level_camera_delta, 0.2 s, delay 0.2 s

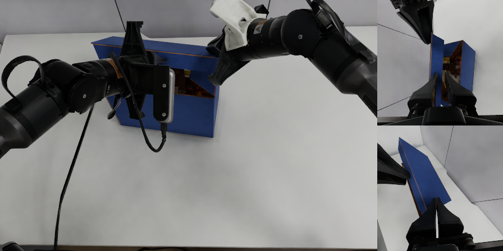R 18 560 397, -56 72 41, 54 -5 84, 0. L -84 568 366, 45 69 57, -5 66 -75, 17. Camera 851, -5 92 40, 100 5 0

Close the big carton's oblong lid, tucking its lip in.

R498506490497501497500 L498517494496499501499
